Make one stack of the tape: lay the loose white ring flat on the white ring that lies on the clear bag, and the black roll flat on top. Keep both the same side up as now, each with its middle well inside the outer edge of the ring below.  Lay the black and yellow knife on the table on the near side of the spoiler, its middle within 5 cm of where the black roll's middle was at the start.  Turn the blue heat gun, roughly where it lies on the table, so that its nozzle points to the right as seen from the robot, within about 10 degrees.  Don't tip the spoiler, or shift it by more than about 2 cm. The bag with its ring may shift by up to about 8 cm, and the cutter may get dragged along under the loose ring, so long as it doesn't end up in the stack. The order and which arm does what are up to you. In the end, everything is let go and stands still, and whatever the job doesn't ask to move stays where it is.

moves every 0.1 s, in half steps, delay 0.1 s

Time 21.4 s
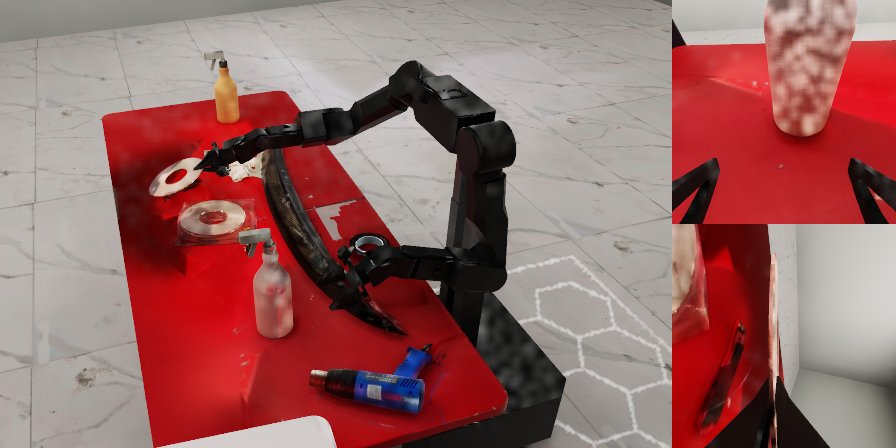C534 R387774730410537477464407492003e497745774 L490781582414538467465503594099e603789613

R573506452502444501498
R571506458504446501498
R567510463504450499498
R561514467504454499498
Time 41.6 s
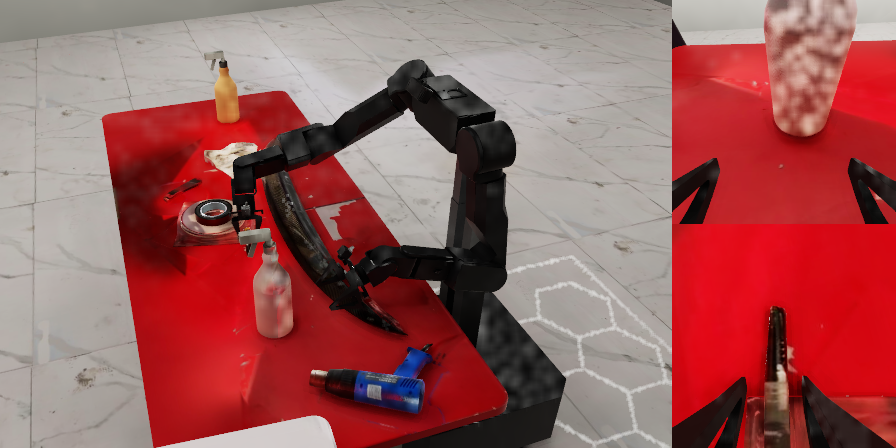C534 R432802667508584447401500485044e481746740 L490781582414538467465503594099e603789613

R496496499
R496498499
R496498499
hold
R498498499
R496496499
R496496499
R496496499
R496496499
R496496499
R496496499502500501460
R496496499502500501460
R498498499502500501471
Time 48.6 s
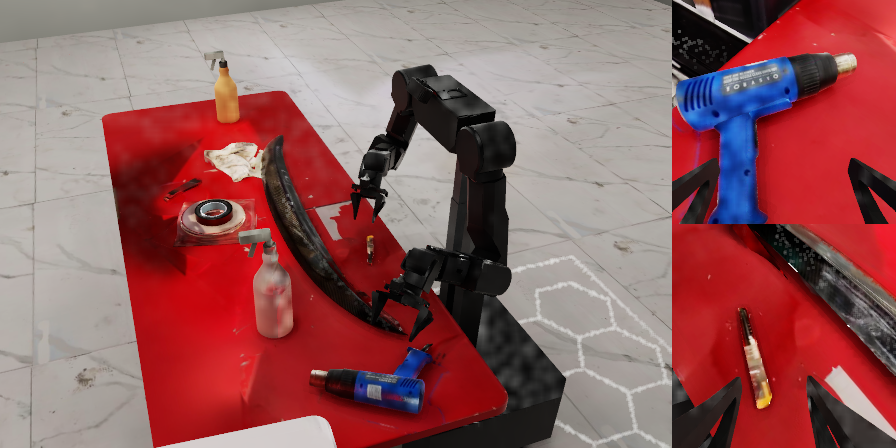C534 R517780673474573436407500538052e540773775 L533778542463570439414499552099e606787607

R477474562489528507500 L546536444517480487500
R484478545492520505500 L527528461513486492500
R487484536494516504500 L520520467510490495500
R491490520499508504500 L512508479505496498500
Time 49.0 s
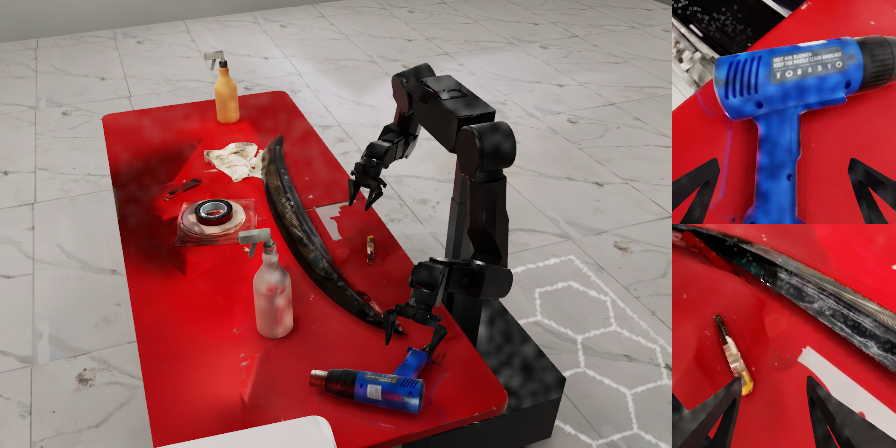C534 R514777681462567436415502552052e548768784 L540784535473579444410500543099e607786603

R493494512 L505498485
R493494508 L500494489
R493494508 L502494490
R493494508 L501494492
R493492508 L501494492
R493494508 L500494489
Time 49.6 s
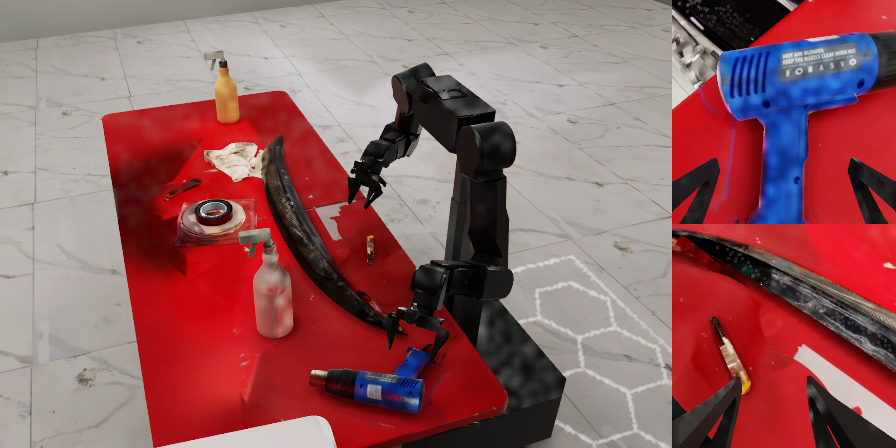C534 R513776682462567437415501553052e549768785 L541785534474579444410501543099e607786603

R494494504 L500494489
R494496504 L500494489
R494496504 L500494489
R496496505 L502494490
R494496504 L500496494
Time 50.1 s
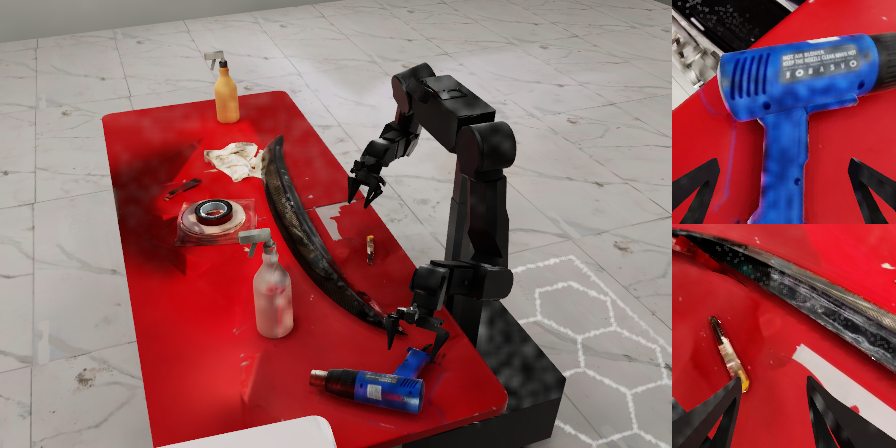C534 R513776682462567437415501553052e549767785 L541784533474579444409501542099e607786602

R494496504
R494496504
R496496505
R494496504
R497498503
R497496503
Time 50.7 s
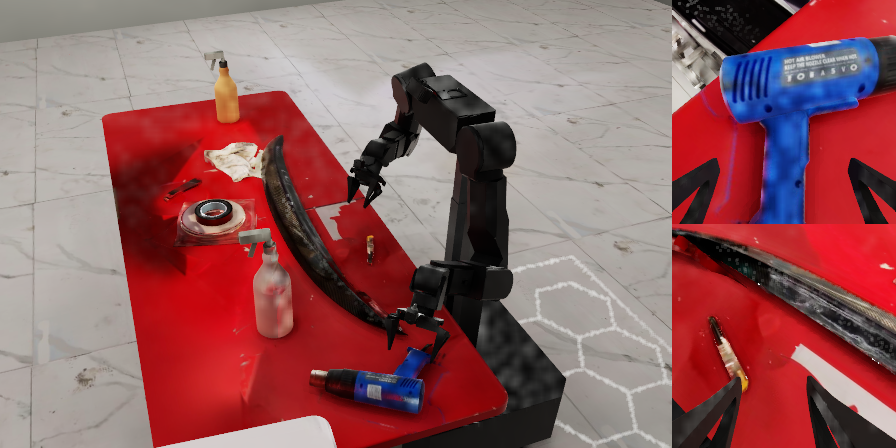C534 R513776682461567437415501553052e549767785 L541784533474579444409501542099e606786602

R497498503
R497498503
R497498503
R497498503
R497498503
R497498503
R497498503
R497498503
R497498503 L499514497
R497498503 L496530494500498500500
R497498503 L497550497
R497498503 L497562501
L498566510507500498500
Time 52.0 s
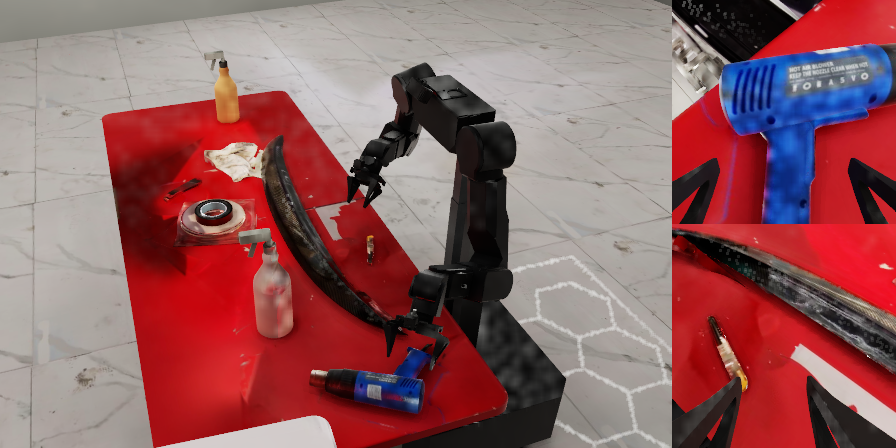C534 R513776682461567437415500553052e549767785 L540788529474576441409501541099e606786602

L501570515509500499500
L502562518507500498500
L508556518508498496500
L508540520508500496500
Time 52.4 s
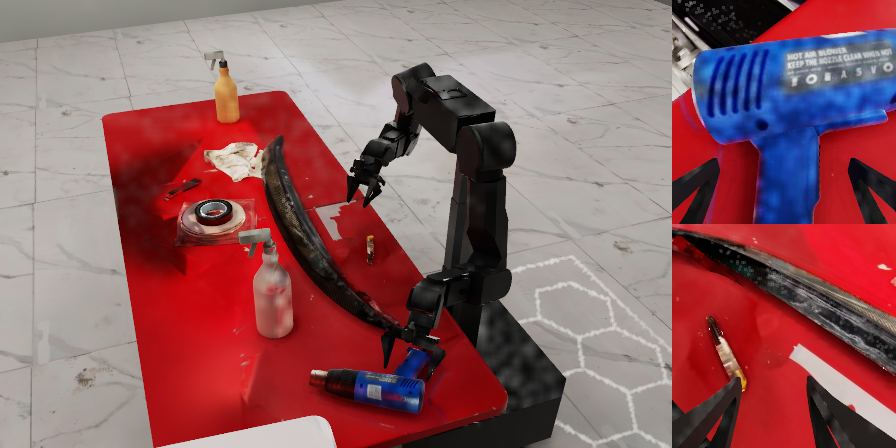C534 R513776683461567437415500553052e549767785 L538795528474577441409500541099e606786604

L508530520506500496500
L508522518
L508524520
L506522519
L508524520
L506524519
L506524519
L508522520
L506522519
L506522519
L506522519
L506522519
L506522519
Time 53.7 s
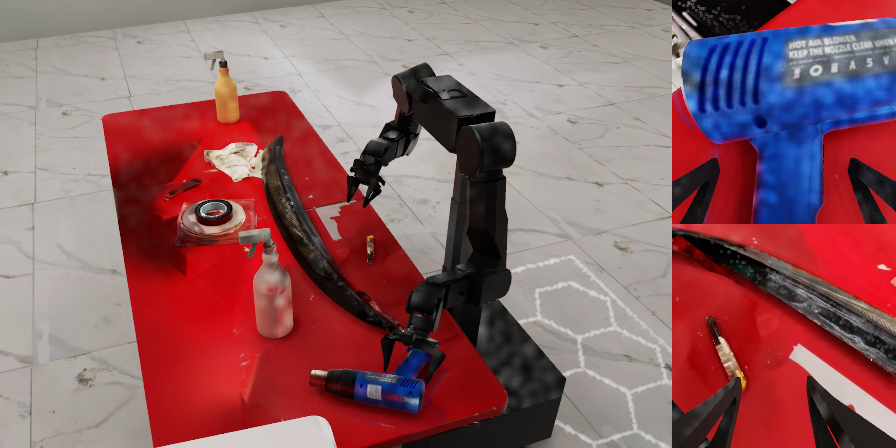C534 R513776683461567437415500553052e549767785 L539797528474577442409500541099e606787605

L505518517
L503510510
L501504504
hold
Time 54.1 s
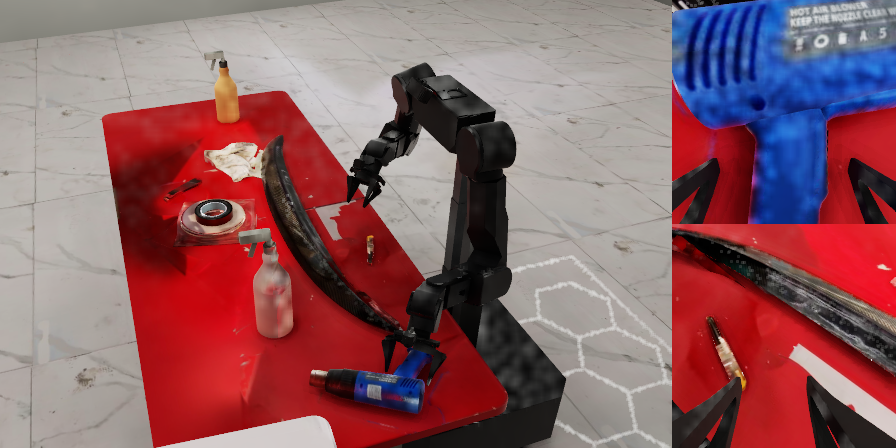C534 R513776683461567437415500553052e549767785 L540799530475579443409500541099e607787606

hold
L499500502500500500460
L499500502500500500460
L499498502500500500460
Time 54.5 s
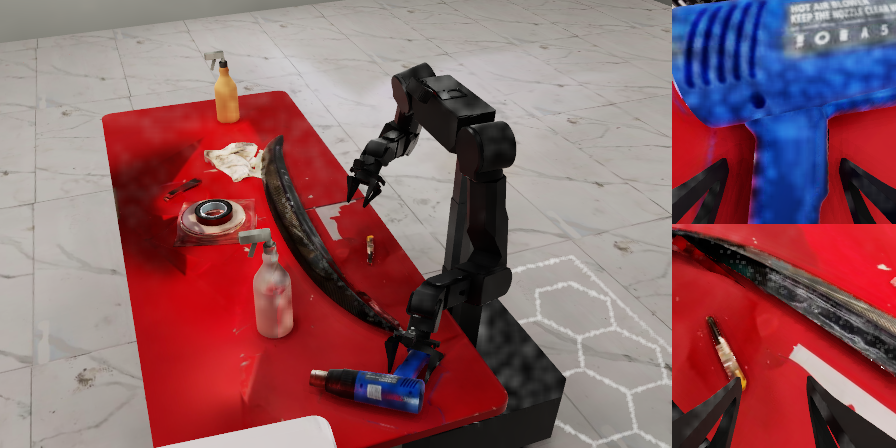C534 R513776683461567437415500553052e549767785 L540799530475579443409500540064e607787606

L497498501500502500460
L497498501499502502460
L498498499499500502460
L500498500500500500460
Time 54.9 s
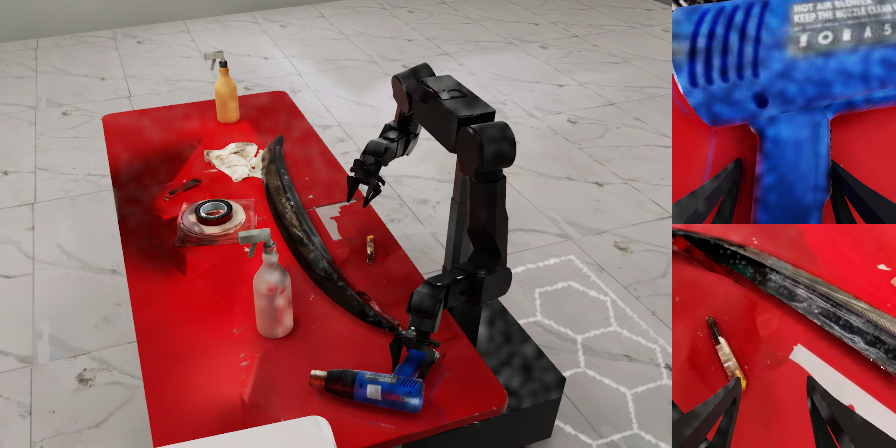C534 R513776683461567437415500553052e549767785 L540799530475579443409500540063e608787606

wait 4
L501494496499512502490
L503488491499522502490
L514484479501534498490
L521478465499540497490
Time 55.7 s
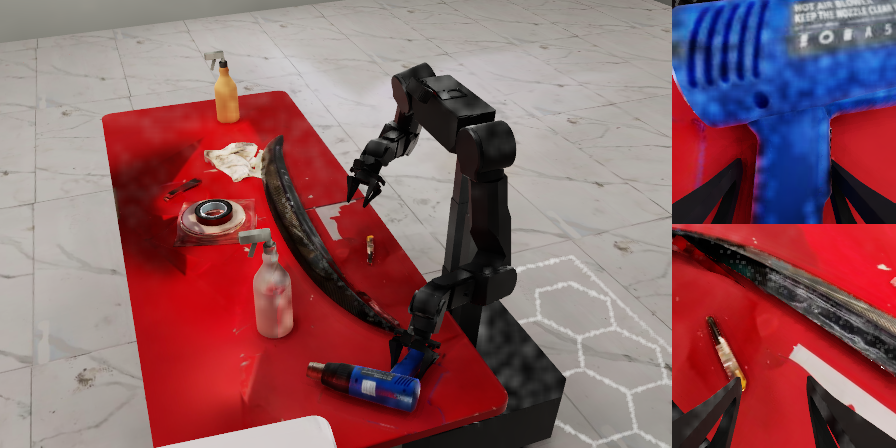C534 R513776683461567437415500553052e549767785 L538799532465579451417497555063e613784603

L523476453492542497490
L522476446492542499490
L518478445492542499490
L515480442492540499490
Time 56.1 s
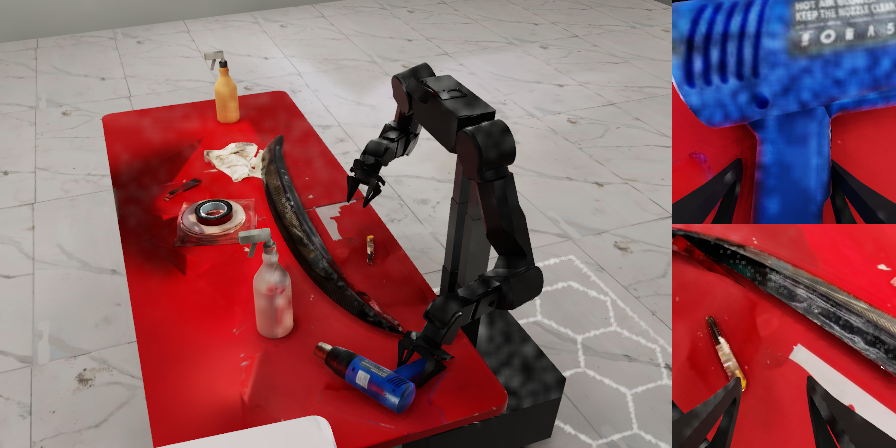C534 R513776683461567437415500553052e549767785 L541799528450580466441498581063e625775591

L508482441494540500490
L507486441494542500490
L503490446494536500490
L501494451496530499490
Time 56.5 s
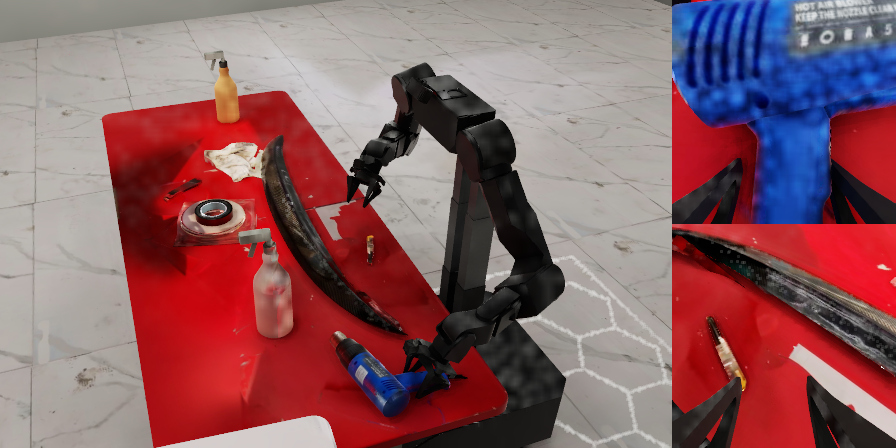C534 R513776683461567437415500553052e549767785 L541799521440578483472499596063e631764578

L498496463499522497490
L497496467497516497490
L496496477498506499490
L499496480
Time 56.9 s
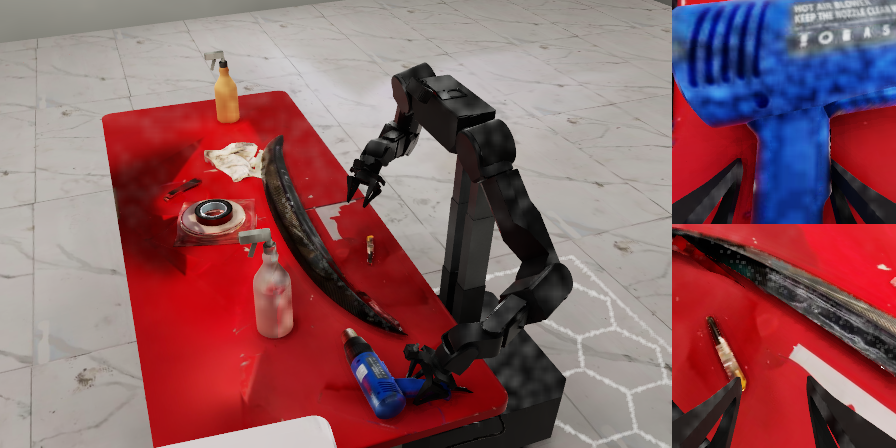C534 R513776683461567437415500553052e549767785 L541799519438578490482499598063e631759571

L499494485
L499494485
L499494485
L499494485
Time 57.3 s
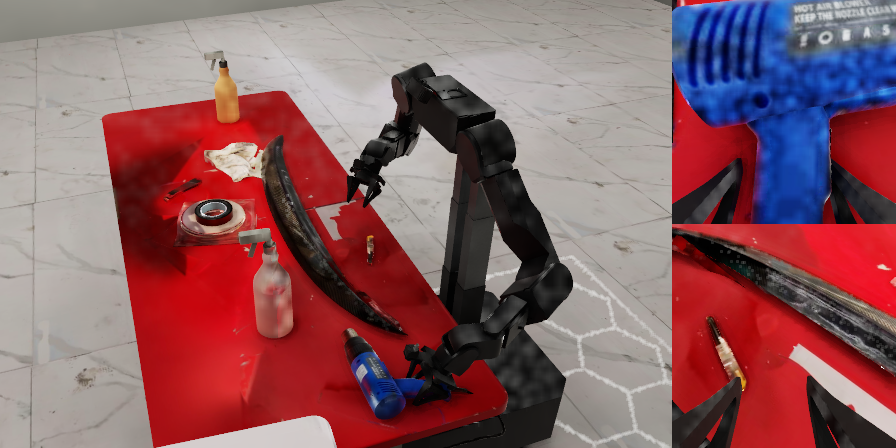C534 R513776683461567437415500553052e549767785 L541799519438578490482499598063e630758571

L499494485
L498494487
L499494491
L498494495
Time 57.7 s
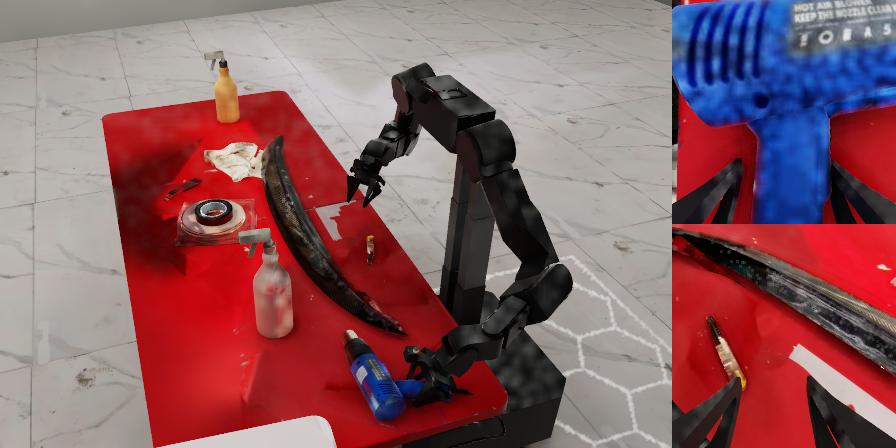C534 R513776683461567437415500553052e549767785 L541799517439578489481499598063e630758570

L499494497
L497494497
L497494497
L499494497
L499496497
L499496497
L499496497
L497494497
L497494497
L499494497498500499538
L497494497498502499538
L496494499497502501534
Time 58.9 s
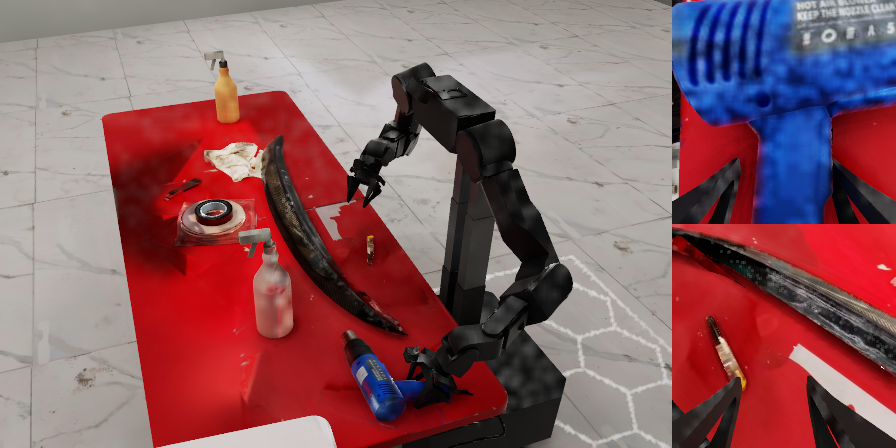C534 R513776683461567437415500553052e549767785 L541800517440579489480499598087e630758570

L496494501497502501513
L494494504
L494494504
L494494504
L494494504
L494494504
L494494504
L494476504
L494458504
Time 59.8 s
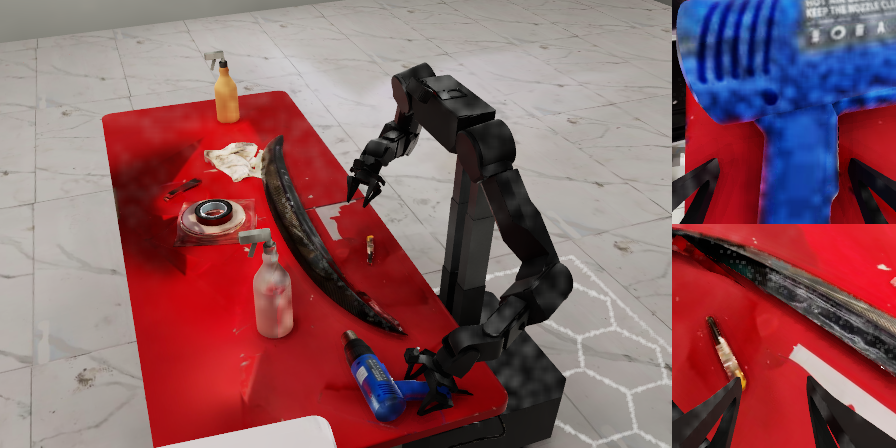C534 R513776683461567437415500553052e549767785 L542799517441580489481499598099e630757569

L492424504498500506500
L497400501495498507500
L506396513492496510500
L516406527491492512500
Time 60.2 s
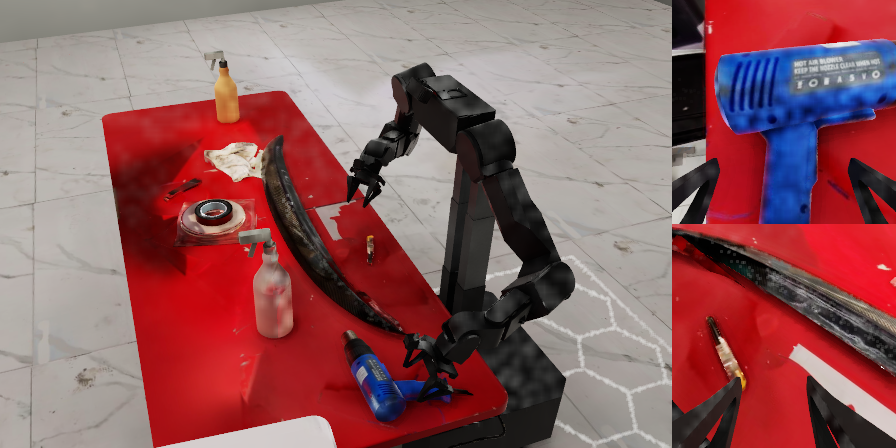C534 R513776683461567437415500553052e549767785 L541782517438577485476500597099e633756570

L516426538493492514500
L511440540496492518500
L512466538500492513500
L512478530499494508500
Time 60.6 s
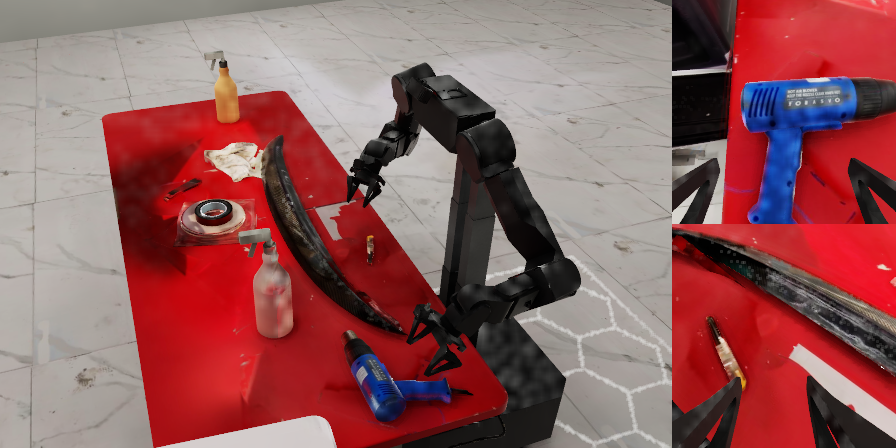C534 R513776683461567437415500553052e549767785 L543771521434572479471501596099e636757573

L507488522
L507498515
L507506511
L507508511
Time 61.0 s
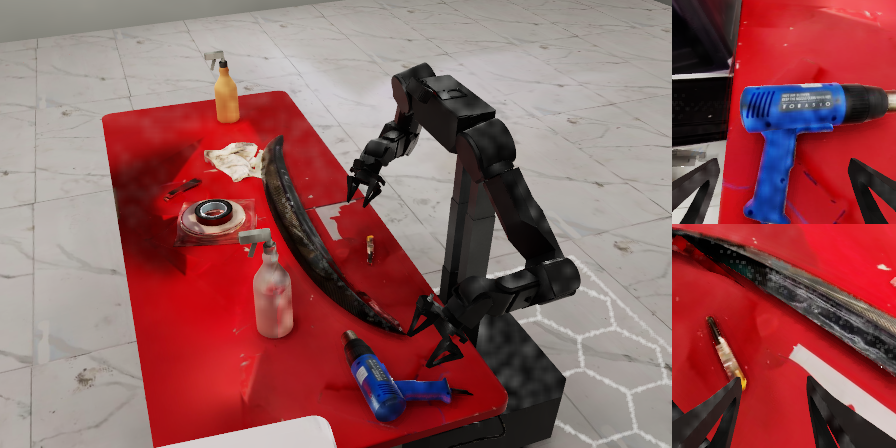C534 R513776683461567437415500553052e549767785 L543769522433571478470502595099e637758576

L507508511
L507508511
L507508511
L506504506
L503500503
hold
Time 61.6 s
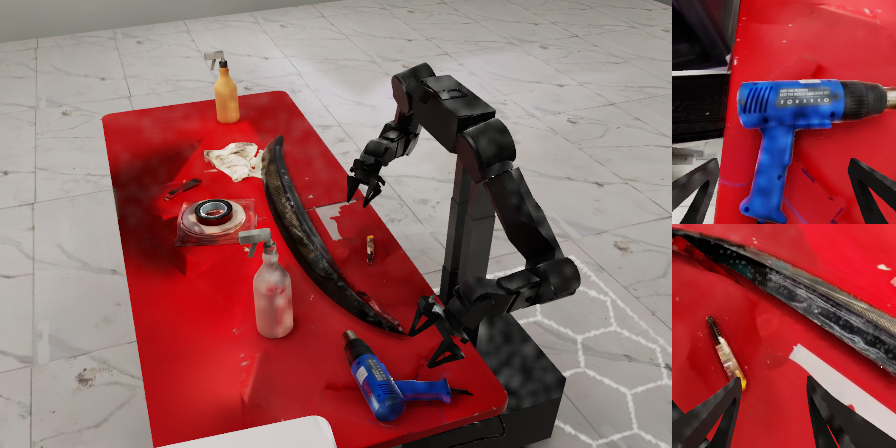C534 R513776683461567437415500553052e549767785 L544770523433571478469501595099e637759577

hold
hold
hold
hold
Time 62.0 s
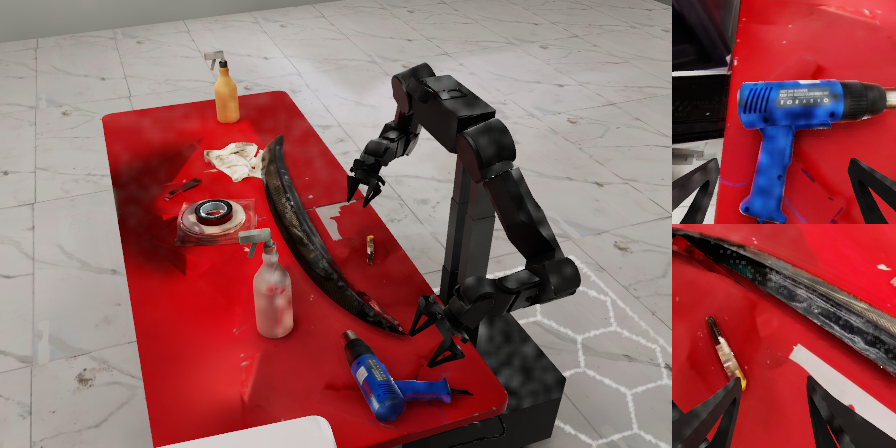C534 R513776683461567437415500553052e549767785 L544770523433571478469501595099e637759577

hold
hold
hold
hold
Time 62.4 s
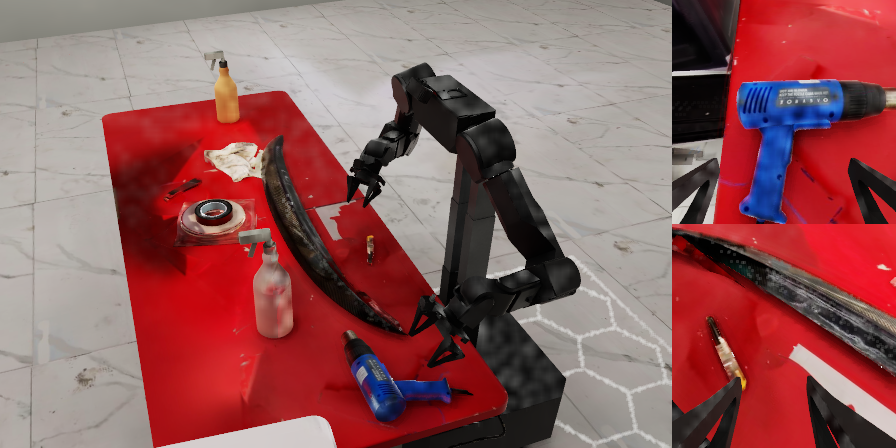C534 R513776683461567437415500553052e549767785 L544770523433571478469501595099e637759577

hold
hold
hold
hold
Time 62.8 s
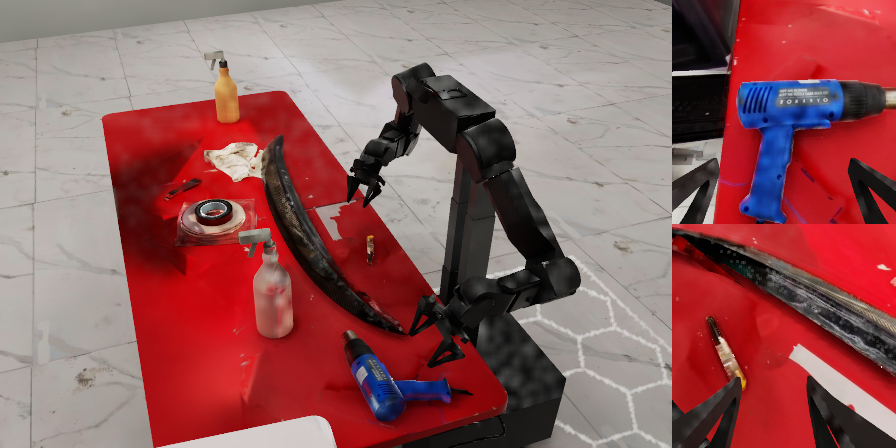C534 R513776683461567437415500553052e549767785 L544770523433571478469500595099e638759577

done
